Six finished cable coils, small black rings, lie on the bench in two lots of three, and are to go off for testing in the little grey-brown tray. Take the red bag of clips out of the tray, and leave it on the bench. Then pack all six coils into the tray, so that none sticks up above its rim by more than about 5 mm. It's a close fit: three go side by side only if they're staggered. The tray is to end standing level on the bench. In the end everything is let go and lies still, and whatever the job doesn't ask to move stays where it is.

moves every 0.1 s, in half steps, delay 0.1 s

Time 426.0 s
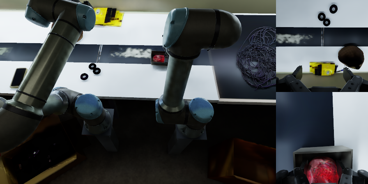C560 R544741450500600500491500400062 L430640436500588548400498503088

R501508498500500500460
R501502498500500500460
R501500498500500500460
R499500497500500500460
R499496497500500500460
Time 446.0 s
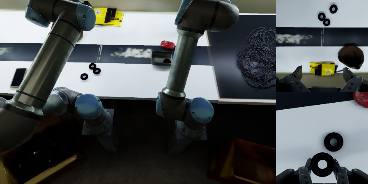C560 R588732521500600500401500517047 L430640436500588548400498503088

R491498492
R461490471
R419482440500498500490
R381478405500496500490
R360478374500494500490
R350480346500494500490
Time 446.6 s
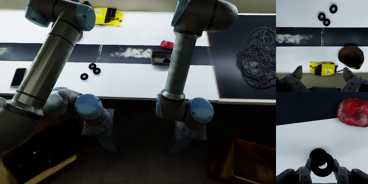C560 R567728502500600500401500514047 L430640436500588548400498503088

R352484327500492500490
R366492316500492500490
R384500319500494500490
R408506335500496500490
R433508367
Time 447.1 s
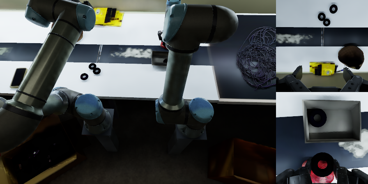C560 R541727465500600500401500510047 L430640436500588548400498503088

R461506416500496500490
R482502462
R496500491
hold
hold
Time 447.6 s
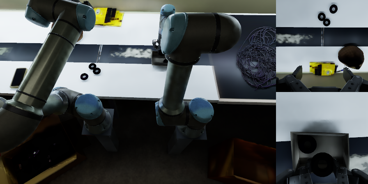C560 R536728455500600500400500508047 L430640436500588548400498503088

hold
R497512501
R497522501
R498532499
R501530498
R501530498
R500528500
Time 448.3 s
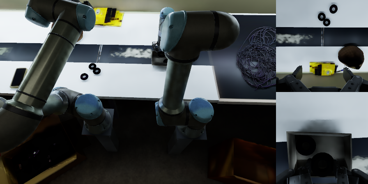C560 R536733455500600500400500508047 L430640436500588548400498503088

R503528499
R504528500
R509524500
R512522502
R512514502500502500514
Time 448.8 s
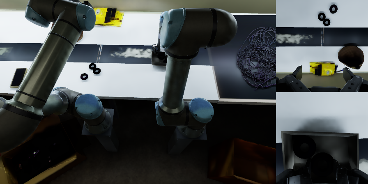C560 R537738455500600500400500508047 L430640436500588548400498503088

R511512501500502500507
R504506500500500500507
R503504499
hold
hold
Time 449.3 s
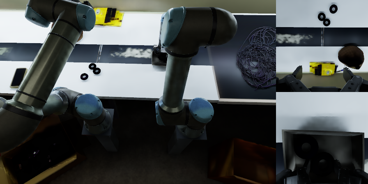C560 R538740455500600500400500508054 L430640436500588548400498503088

R501496498
R501490498
R498478499
R496470502
R496476502
R493476501
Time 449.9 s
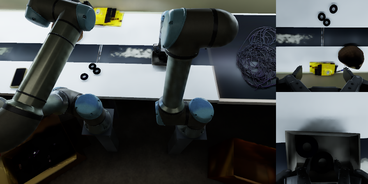C560 R538736455500600500400500508054 L430640436500588548400498503088

R489476499
R488476500
R493476501500500500509
R496470502500500500509
R497474501500500500509
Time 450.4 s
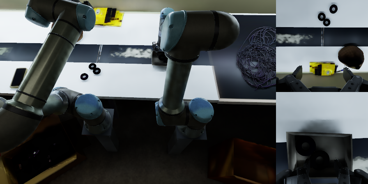C560 R536730455500600500400500508062 L430640436500588548400498503088

R497488501
hold
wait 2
R506498517500506500500
R526496559500520500500
R557496615500538500500
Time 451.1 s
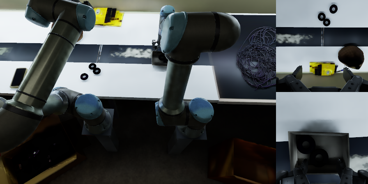C560 R537729458500600500401500512063 L430640436500588548400498503088

R590498661500556500500
R617504686500566500500
R640512690500572500500
R650522677500572500500
R647526650500566500500
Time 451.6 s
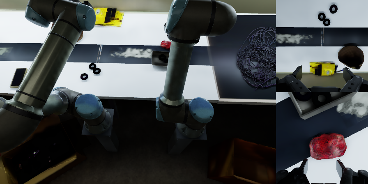C560 R567731501500600500422500563063 L430640436500588548400498503088

R625526612500552500500
R585518569500534500500
R541510530500516500500
R511504509
R503502499
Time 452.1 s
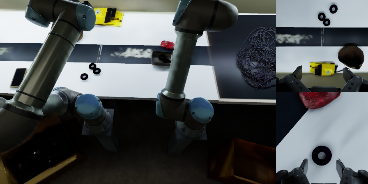C560 R580734513500600500436500577063 L430640436500588548400498503088

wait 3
R500510500
R500520500
R498530499
R498530499
R498528499
R498524499
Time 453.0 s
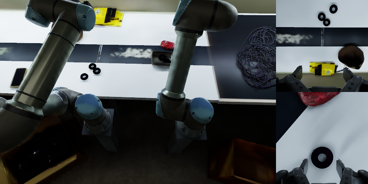C560 R581739513500600500436500577063 L430640436500588548400498503088

R498520499
R498516499
R498508499498500499460
R498502499498500499460
R500498500498500499460
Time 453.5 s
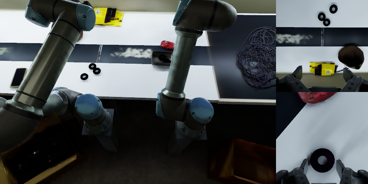C560 R580742513500600500436500577047 L430640436500588548400498503088

R500496500500500500460
R500490500500500500460
R500486500500500500460
R500476500
R499470502
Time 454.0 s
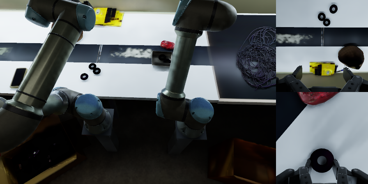C560 R580740513500600500436500577047 L430640436500588548400498503088

R500466500
R500468500
R499468502
R501468503
R499476502
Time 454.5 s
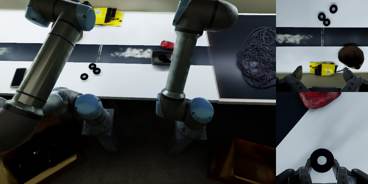C560 R580733513500600500436500577047 L430640436500588548400498503088

R500488500
R500496500
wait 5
R485496489
R445488459
R390480414
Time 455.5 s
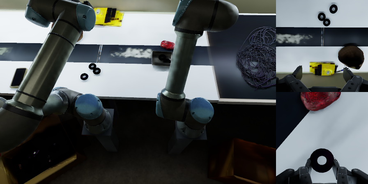C560 R575731508500600500436500577047 L430640436500588548400498503088

R346474366
R329476327
R331482299
R349494288
R375502298
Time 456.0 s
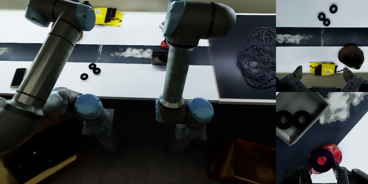C560 R539727467500600500436500577047 L430640436500588548400498503088

R409506331
R446506389
R479504449
R495502488
hold
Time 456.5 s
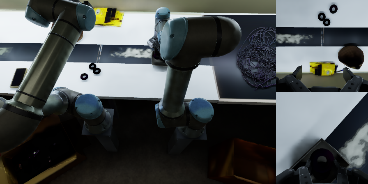C560 R530728448500600500436500577047 L430640436500588548400498503088

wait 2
R499512502
R500522500
R500530500
R499530497
R500530500
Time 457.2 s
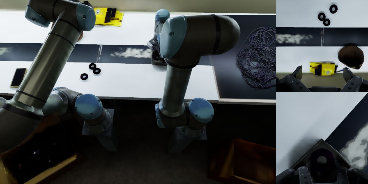C560 R530732449500600500436500577047 L430640436500588548400498503088

R499530497
R498528499
R497528498
R496524500
R497520498
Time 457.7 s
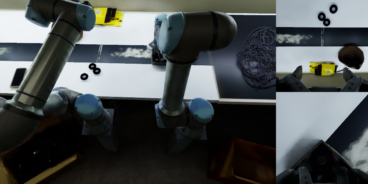C560 R530738449500600500436500577047 L430640436500588548400498503088

R498514499500502500514
R498512499500502500507
R498508499500500500507
R498504499
hold
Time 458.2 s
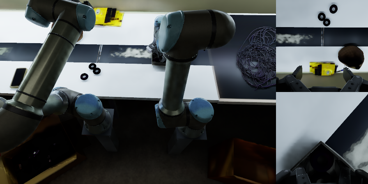C560 R530740449500600500436500577054 L430640436500588548400498503088

hold
R498496499
R499490497
R500478500
R502468501
R501476503
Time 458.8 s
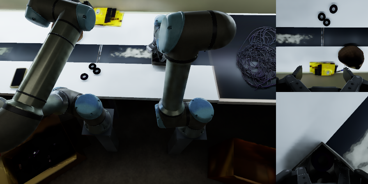C560 R529737448500600500436500577054 L430640436500588548400498503088

R502476501
R503474502
R503476502
R503476502500500500509
R502474501500500500509
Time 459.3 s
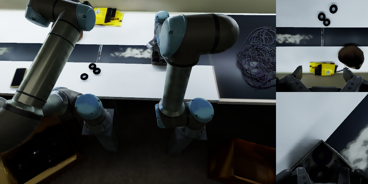C560 R530732448500600500436500577054 L430640436500588548400498503088

R503476502500500500509
R502490501
hold
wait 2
R514496508499500502500
R554488522494500503500
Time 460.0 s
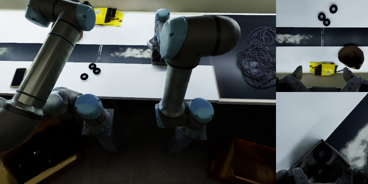C560 R530729448500600500436500577063 L430640436500588548400498503088

R610478537484500507500
R663466544477500512500
R698456536476500518500
R716448521477500524500
R714442500482502527500
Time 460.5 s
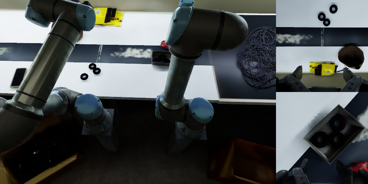C560 R566721456489598484436505576063 L430640436500588548400498503088

R692444485487502527500
R653450477491502525500
R598468482495502518500
R544486491498502508500
R509498496
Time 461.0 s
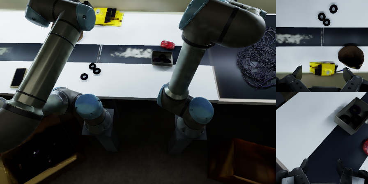C560 R596712453473594478437500577063 L430640436500588548400498503088

hold
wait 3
L498526508497494498500
L486598524487482495500
L467700539471462490500
L441790524458444485500
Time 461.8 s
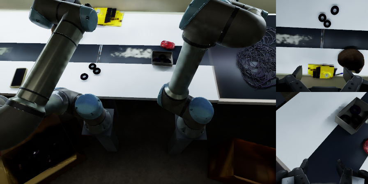C560 R596712453474594478437500577063 L427655439498591541400501493088

L455708507469458489500
L442726469469454489500
L435744428466446487500
L438720430467452488500
L452678411472456489500
